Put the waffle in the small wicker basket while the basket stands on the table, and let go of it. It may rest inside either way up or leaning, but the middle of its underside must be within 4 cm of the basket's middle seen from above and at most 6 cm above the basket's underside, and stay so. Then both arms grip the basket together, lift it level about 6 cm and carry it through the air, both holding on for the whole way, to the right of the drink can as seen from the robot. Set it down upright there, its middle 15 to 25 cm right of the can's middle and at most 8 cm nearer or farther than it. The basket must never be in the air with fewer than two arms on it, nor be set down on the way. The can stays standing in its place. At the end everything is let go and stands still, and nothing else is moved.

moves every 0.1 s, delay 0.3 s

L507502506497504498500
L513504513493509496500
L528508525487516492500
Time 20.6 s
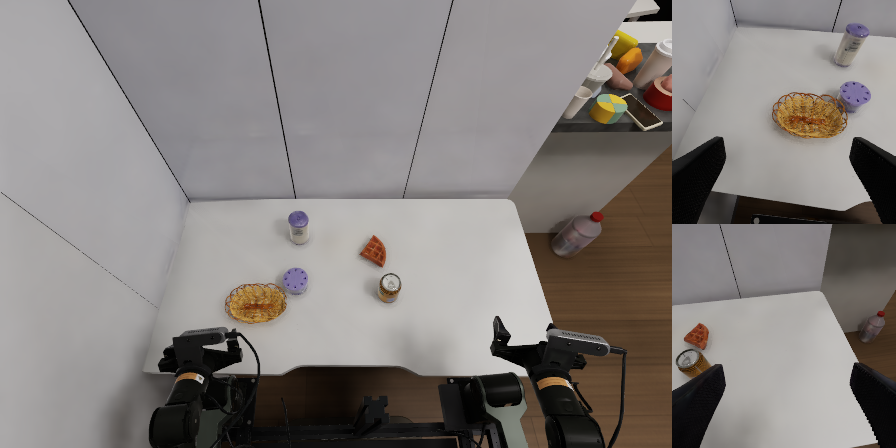C558 R597684305511546588599501487100 L429702305490562578599500512100

L541510535483522490500
L551511541481523490500
L539505531488516494500
L544504533489514494500
L549508538488513497500
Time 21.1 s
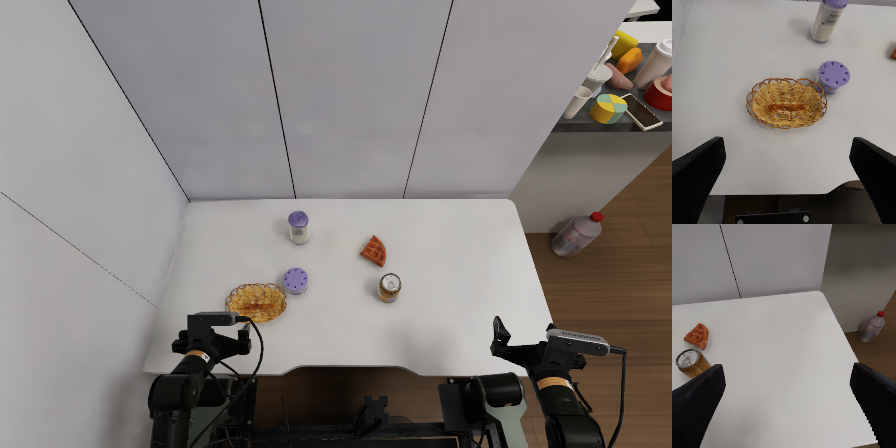C558 R597684305511546588599501487100 L440707314512577562599492490100

L559511545487516498500
L566512547489515499500
L566513548491513501500
L566515548493511502500
L565516548495510503500
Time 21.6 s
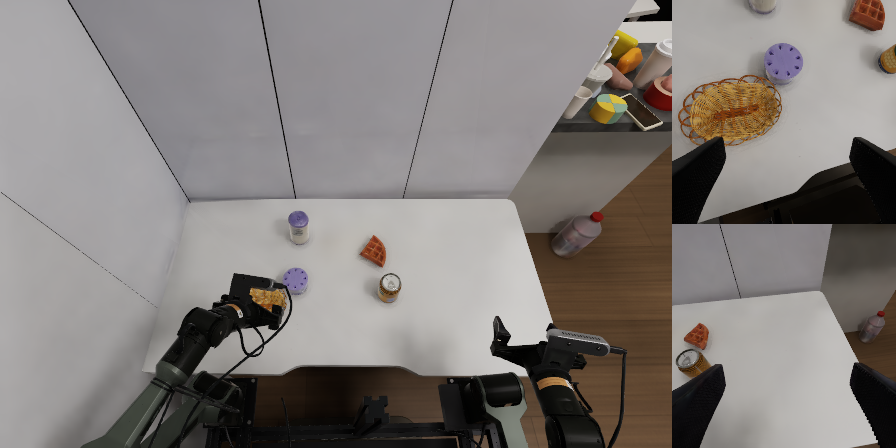C558 R597684305511546588599501487100 L460712328525588541595486472100

L564516548497509503500
L563516548498509504500
L562516548499508504500
L562517547499508504500
L560520545499508505500
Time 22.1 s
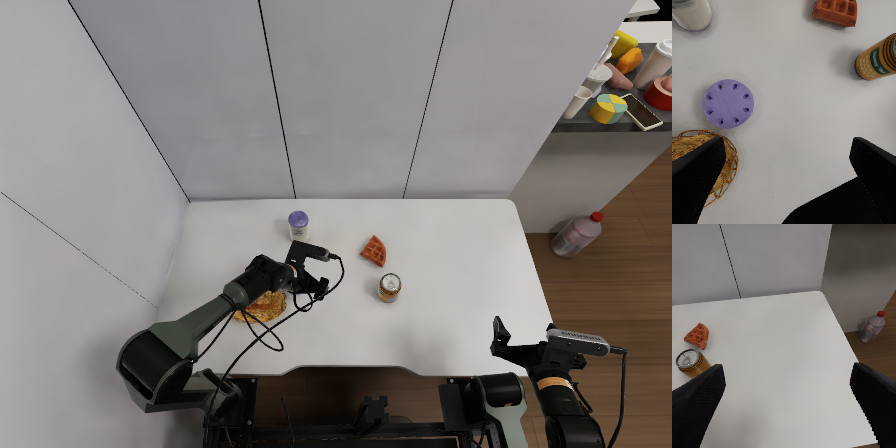C558 R597684305511546588599501487100 L486720347525593528590488458100

L558523544500508506500
L555527542501507506500
L552530540501507506500
L543531533501506505500
L536530527501505505500
